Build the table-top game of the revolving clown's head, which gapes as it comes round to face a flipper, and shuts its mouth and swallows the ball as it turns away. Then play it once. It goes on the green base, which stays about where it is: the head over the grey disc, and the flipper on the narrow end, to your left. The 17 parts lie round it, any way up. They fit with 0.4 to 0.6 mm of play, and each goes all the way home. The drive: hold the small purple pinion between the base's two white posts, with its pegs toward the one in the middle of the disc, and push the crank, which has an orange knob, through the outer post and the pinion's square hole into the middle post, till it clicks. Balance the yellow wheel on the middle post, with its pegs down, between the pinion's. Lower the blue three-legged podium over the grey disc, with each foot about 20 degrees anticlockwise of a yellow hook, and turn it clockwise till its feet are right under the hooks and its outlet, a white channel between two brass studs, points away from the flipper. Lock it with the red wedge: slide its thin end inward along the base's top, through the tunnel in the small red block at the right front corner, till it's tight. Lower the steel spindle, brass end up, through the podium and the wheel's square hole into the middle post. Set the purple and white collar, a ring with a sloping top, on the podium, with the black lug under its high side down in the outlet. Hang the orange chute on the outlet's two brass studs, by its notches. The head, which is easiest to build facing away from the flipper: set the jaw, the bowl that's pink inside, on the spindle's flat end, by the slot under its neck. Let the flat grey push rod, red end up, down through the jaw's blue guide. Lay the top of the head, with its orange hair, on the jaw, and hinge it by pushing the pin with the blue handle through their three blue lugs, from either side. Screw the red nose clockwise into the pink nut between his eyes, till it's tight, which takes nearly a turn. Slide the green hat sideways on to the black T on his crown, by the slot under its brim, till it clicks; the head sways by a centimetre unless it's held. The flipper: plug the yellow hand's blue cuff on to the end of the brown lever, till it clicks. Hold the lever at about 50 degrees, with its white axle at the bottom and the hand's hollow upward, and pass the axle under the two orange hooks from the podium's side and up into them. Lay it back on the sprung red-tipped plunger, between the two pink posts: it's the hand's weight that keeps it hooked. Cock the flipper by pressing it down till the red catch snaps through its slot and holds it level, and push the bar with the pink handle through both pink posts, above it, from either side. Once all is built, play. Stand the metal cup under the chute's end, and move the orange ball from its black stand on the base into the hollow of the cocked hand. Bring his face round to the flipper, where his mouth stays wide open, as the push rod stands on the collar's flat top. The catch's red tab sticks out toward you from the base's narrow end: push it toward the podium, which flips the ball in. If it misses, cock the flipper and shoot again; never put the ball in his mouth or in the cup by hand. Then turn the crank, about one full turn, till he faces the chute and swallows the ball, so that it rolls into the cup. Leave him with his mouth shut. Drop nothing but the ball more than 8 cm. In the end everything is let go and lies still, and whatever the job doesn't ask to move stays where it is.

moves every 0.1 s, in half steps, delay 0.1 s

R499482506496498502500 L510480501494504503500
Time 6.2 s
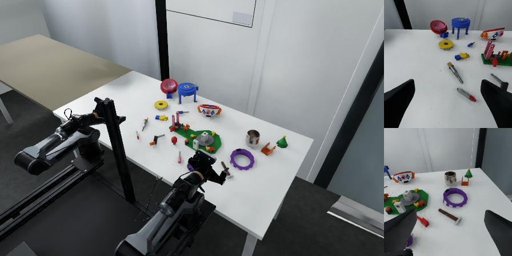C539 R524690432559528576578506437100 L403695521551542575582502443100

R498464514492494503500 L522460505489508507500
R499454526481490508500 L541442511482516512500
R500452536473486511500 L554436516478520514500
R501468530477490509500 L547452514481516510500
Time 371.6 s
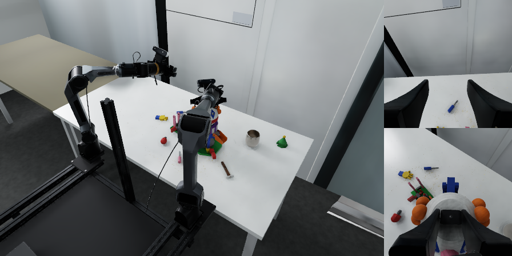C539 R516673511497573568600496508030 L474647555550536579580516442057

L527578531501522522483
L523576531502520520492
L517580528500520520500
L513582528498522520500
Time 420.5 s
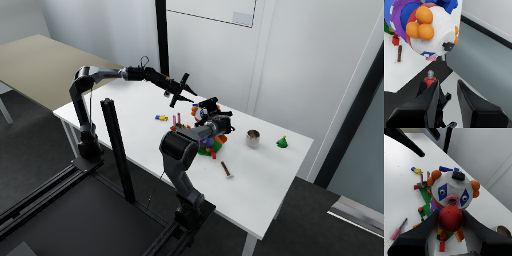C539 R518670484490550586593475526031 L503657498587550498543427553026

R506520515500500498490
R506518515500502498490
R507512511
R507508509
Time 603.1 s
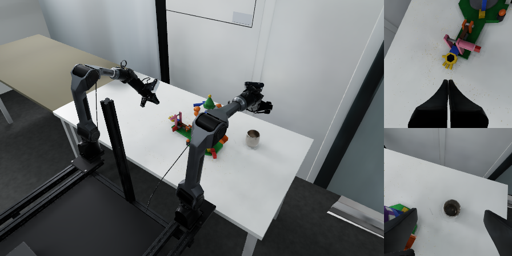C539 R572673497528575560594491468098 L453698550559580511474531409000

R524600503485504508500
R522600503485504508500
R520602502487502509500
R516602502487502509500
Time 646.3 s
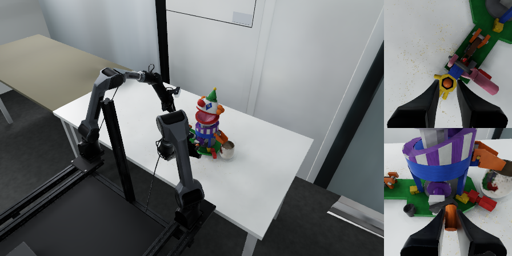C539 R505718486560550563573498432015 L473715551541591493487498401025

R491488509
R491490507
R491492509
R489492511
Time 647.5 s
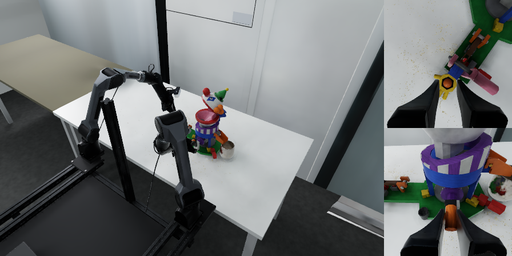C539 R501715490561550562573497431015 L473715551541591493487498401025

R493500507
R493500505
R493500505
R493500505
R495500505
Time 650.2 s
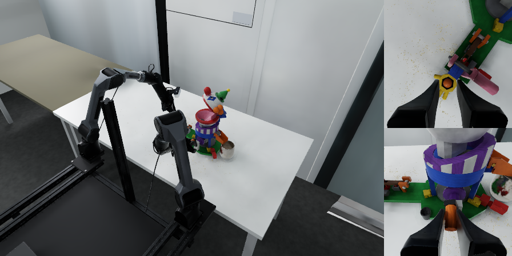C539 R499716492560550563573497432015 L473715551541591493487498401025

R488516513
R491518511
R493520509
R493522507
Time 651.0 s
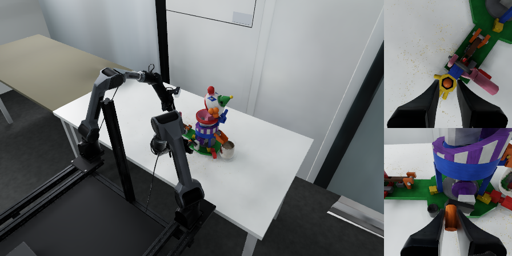C539 R496720494561549563573498432015 L473715551541591493487498401025

R500530500
R502530498494500499490
R506530497
R506526497494500499490
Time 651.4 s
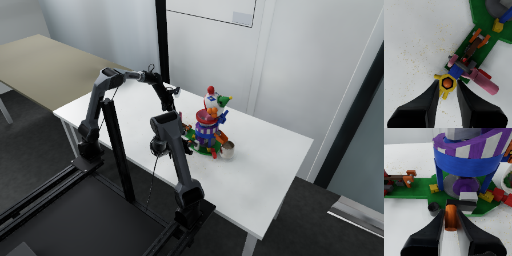C539 R496722494561548563573498432015 L473715551541591493487498401025

R506524497494500499490
R506522497494500499490
R506520497492500499490
R506520497492500499490
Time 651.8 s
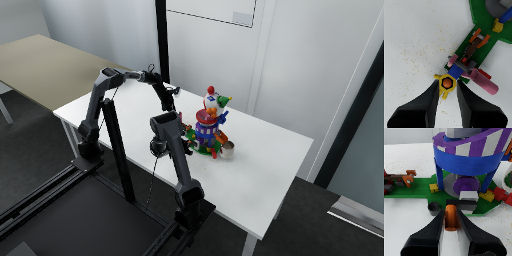C539 R496722495561548564573498432015 L473715551541591493487498401025

R506520497492500499490
R507520495492500499490
R507520495492500501490
R507520495492500501490
R507520495492500499490
R507520495492500499490
R506520497492500501490
R507518495492500501490
R507518495492500501490
R507520495494500501490
R507518495494500501490
R507518495494500501490
R507518495494500501490
R507518495494500501490
R504516496492500501490
R504514498492500501490
R504518498492500501490
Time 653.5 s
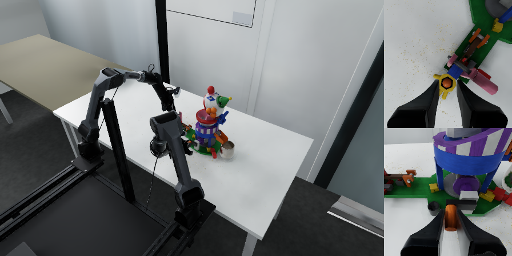C539 R496722495561548564573498432015 L473715551541591493487498401025

R506522497492500501490
R506522497494500501490
R507522495494500501490
R507522495494500503490
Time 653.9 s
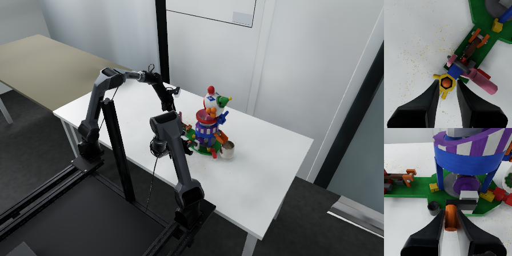C539 R496722495561548564573498432015 L473715551541591493487498401025

R507520495492500501490
R507520495492500501490
R507520495492500501490
R505520495492500501490
R507520495492500501490
R507520495492500501490
R507520495492500501490
R507520495492500501490
R507520495492500501490
R505520495492500501490
R507520495492500501490
R506518497490500501490
R507522495490500501490
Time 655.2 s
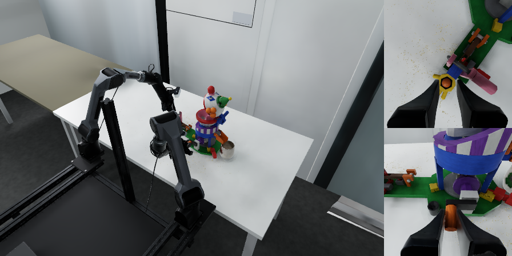C539 R496722495561547564573498432015 L473715551541591493487498401025

R507526495490500501490
R507526495492502501490
R507524495492502501490
R507524493492500503490
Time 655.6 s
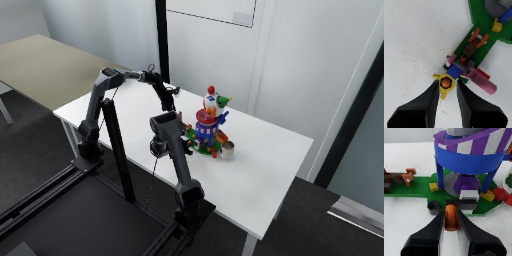C539 R496723495561547563573497432015 L473715551541591493487498401025

R507522493492500503490
R507522493492502503490
R507522493492502503490
R507522493492500503490
R507522493492500503490
R507522493492502503490
R507522493492502503490
R507522493492500503490
R507522493492500503490
R507522493492502503490
R509522493492502503490
R509522493490502503490
R509524493490502503490
R511528491492502503490
R511528491492502503490
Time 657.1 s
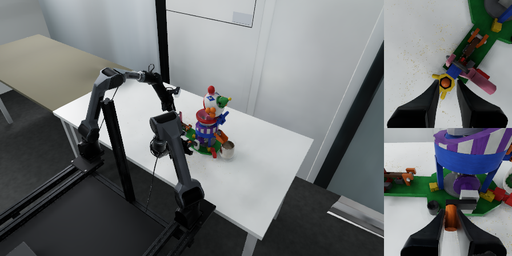C539 R496723495561547563573496432015 L473715551541591493487498401025

R509526491492502503490
R509526491492502503490
R509526491492502503490
R509526491492502503490
R509526491492502503490
R509526491492502503490
R509526491492502503490
R509526491492502503490
R509526491492502503490
R509526491492502503490
R509526491492502503490
R509526491492502503490
R504514496492500503490
R500502500494500503490
R500504500494500503490
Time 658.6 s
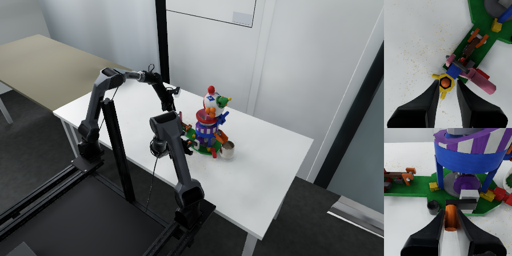C539 R496723495561547563573496432015 L473715551541591493487498401025

R500506498493500505490
R500506498495500505490
R500508498495500505490
R500508498495500505490
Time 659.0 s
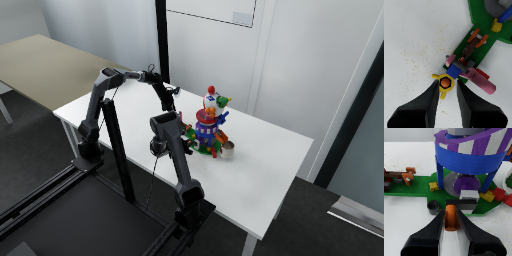C539 R496723495561548563573495432015 L473715551541591493487498401025

R500508498495500505490
R500508498495500505490
R500508498495500505490
R500508498495500505490
R500508498495500505490
R500508498495500505490
R500508498495500505490
R500508498495500505490
R500508498495500505490 L490480503502500500500
R500508498495500505490 L481460506506498503500
R500508498495500505490 L464470518517494510500
R500508498495500505490 L450490528526488515500
R500508498495500505490 L446514534534488518500
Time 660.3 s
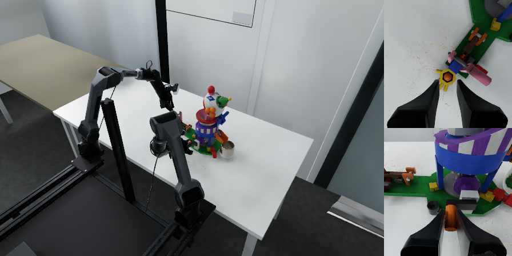C539 R496723495561548563573495432015 L469709554538593501489505401025

R500508498495500505490 L447528540540488517500
R500508498495500505490 L458528535543494513475
R500508498495500505490 L466524530545500509475
R500508498495500505490 L478518520544508503490
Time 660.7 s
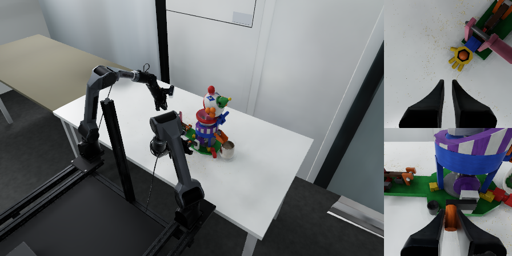C539 R496723495561548563573495432015 L460714560529593524492527404000

R500508498495500505490 L488514513545514497500
R500508498495500505490 L503512494541522493500
R500508498495500505490 L512510479536528488500
R500508498495500505490 L523508458528534483500
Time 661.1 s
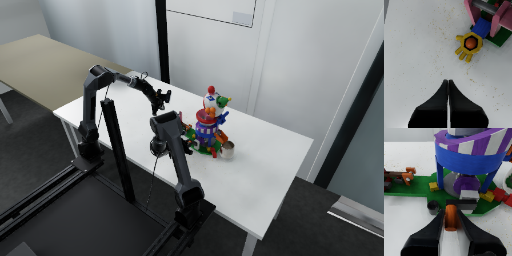C539 R496723495561548563573495432015 L458716561533585541483548414000

R500508498495500505490 L529508445522538480500
R500508498495500505490 L534510430514540480500
R500508498495500505490 L533512421510540481500
R500508498495500505490 L528508437504530484500
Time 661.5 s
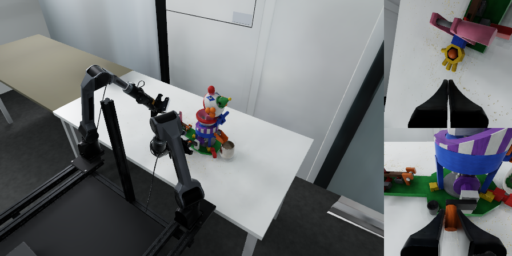C539 R496723495561548563573495432015 L462718551549577541472559424000

R500508498495500505490 L523508442500526486500
R500508498495500505490 L520508448497522488500
R500508498495500505490 L518510448497520490500
R500508498495500505490 L516510451497518492500
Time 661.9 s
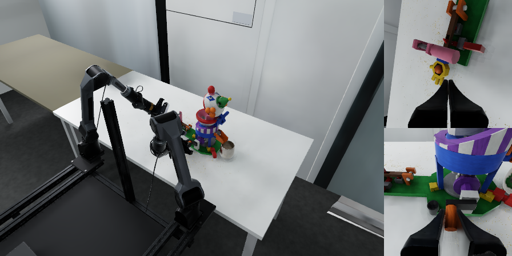C539 R496723495561548563573495432015 L465719544558574535466561428000

R500508498495500505490 L513508461497514494500
R500508498495500505490 L513512471496510496500
R500508498495500505490 L513514477496508496500
R500508498495500505490 L512518479496506496500
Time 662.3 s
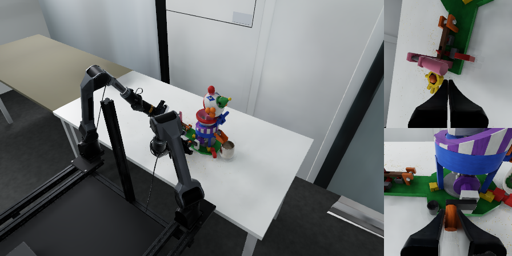C539 R496723495561548563573495432015 L467719540562572531464562430000

R500508498495500505490 L512522481496506498500
R500508498495500505490 L512524481496506498500
R500508498495500505490 L512524483496506498500
R500508498495500505490 L508518485496504498500
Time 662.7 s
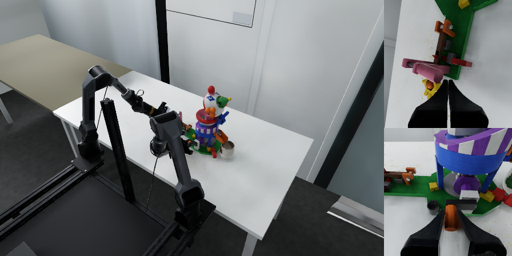C539 R496723495561548563573495432015 L468722539564571529463562431000

R500508498495500505490 L505514489
R500508498 L503510490
R500508498 L503510490
R500508498 L503510490
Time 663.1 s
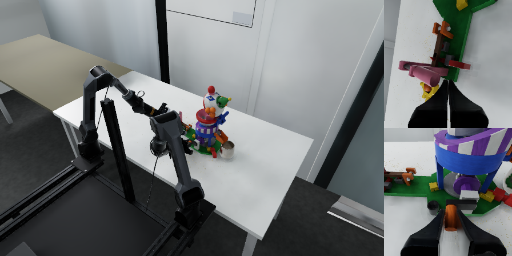C539 R496723496561548563573496432015 L469722538564571528462562431000

R500508498 L501510490
R500508498 L501508492
R500508498 L499506494
R500510498 L498504496
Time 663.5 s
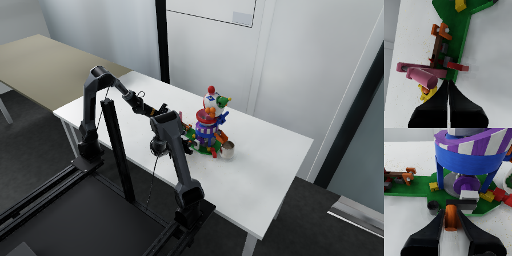C539 R496723496561548563573496432015 L469723537565571527463561430000

R500508498
R500508498
R500508498
R500508498
R500508498 L502512500
R500508498 L504524500
R500508498 L506532501
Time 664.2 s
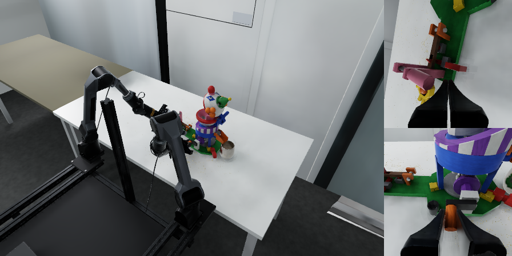C539 R496723496561548563573495432015 L469725537565571527463560430000

R500508498 L506530499
R500508498 L504520500
R500508498 L509508495
R500508498 L511502491
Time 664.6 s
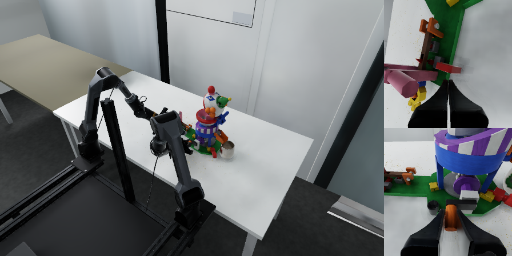C539 R496723496561548563573495432015 L470729536565572527462560430000

R500508498 L513498489
R500508498 L513498491
R500508498 L513496493
R500510498 L513496493
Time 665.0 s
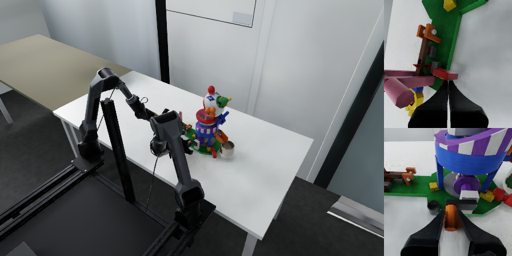C539 R496723496561548563573495432015 L472730534565571527462560430000

R500508498 L515496492
R500508498 L515496494
R500508498 L513496495
R500508498 L510496499
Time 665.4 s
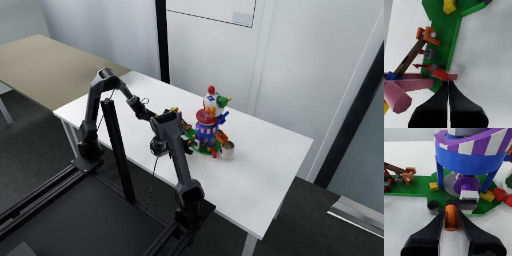C539 R496723496561548563573495432015 L472730533564571527463560429000

R500508498 L508496499
R500508498 L508496499
R500508498 L508494499
R500510498 L508496501
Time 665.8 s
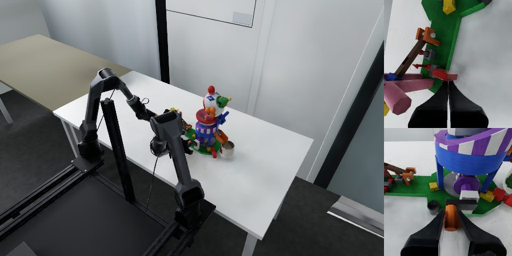C539 R496723496561548563573495432015 L473730533564572527463560429000

R500508498 L506496501
R500508498 L506496501
R500508498 L506496499
R500508498 L504496498
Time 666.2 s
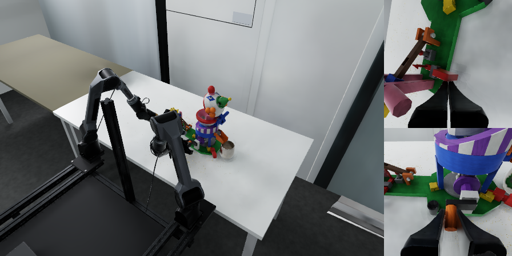C539 R496723496561548563573495432015 L473730533564572527462560429000

R500508498 L504496498
R500508498 L504496498
R500508498 L504496500
R500508498 L504496498
R500508498 L504496500
R500508498 L502496500
R500508498 L502496500
R500508498
R500508498
R500508498
R500510498
R500508498
R500508498
R500508498 L495498505
R500508498 L491498511
R500508498 L488500515
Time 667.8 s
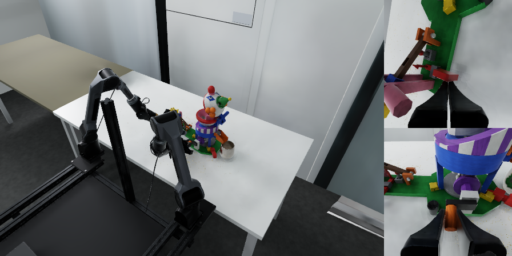C539 R496723496561548563573495432015 L473729534564572527462560430000

R500508498 L486500515
R500508498 L482502516
R500508498 L478504518
R500510498 L476506519500494504500
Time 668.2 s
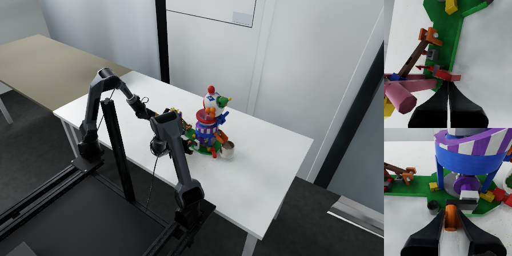C539 R496723496561548563573495432015 L473729535566571526462561431000

R500508498 L476506515498494504500
R500508498 L477508511498494504500
R500508498 L477510511497494506500
R500508498 L479510512497494506500
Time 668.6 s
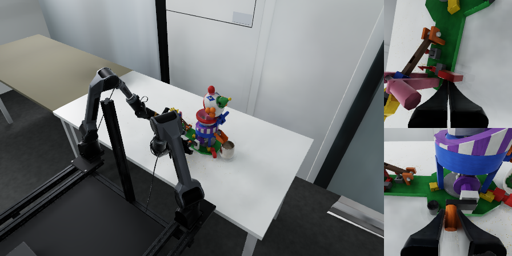C539 R496723496561548563573495432015 L473728536567570526462562431000

R500508498 L477512509497494506500
R500508498 L477512511497494506500
R500510498 L479512508499496506500
R500508498 L483512504499496506500
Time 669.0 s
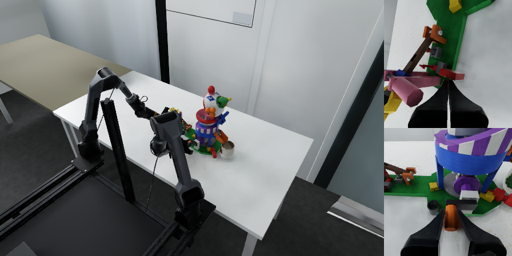C539 R496723496561548563573495432015 L472728537566570527463562431000

R500508498 L488510499
R500510498 L492508499
R500508498 L496504502
R500508498
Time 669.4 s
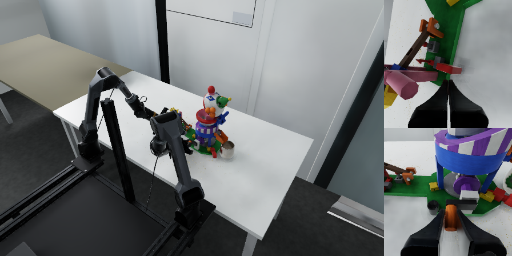C539 R496723496561548563573495432015 L470729537564572527462561430000

R500508498
R500508498
R500508498 L491484495
R500508498 L483470492
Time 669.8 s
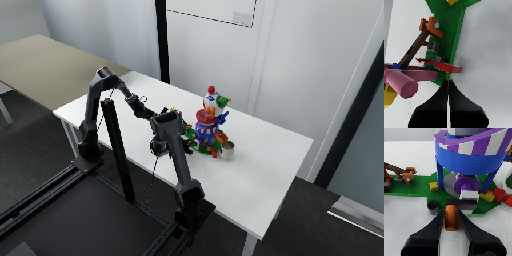C539 R496723496561548563573495432015 L470729537564572528462561430000

R500508498 L477456489
R500508498 L476452485
R500508498 L475458487
R500508498 L479466490
